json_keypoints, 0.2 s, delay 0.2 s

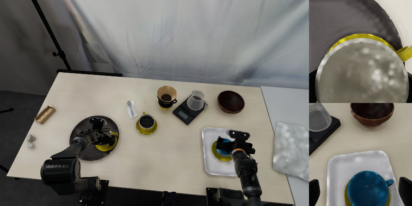R 238 -330 191, 73 -8 -68, -11 -99 0, 99. L 255 307 55, 42 -4 -91, -9 -100 0, 92. Camera -137 15 1023, 56 3 -83, 8 -100 2
{"right": {"points": [149.9, -320.6, 272.3, 244.3, -271.2, 191.2, 231.1, -389.3, 191.0]}, "left": {"points": [204.5, 311.7, 164.0, 249.6, 250.9, 55.4, 260.0, 362.2, 54.9]}}

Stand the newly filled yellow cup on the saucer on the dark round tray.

{"right": {"points": [149.8, -320.6, 272.2, 244.2, -270.8, 190.9, 231.0, -389.9, 190.9]}, "left": {"points": [202.1, 311.6, 162.0, 246.2, 246.9, 53.2, 257.2, 366.1, 52.6]}}
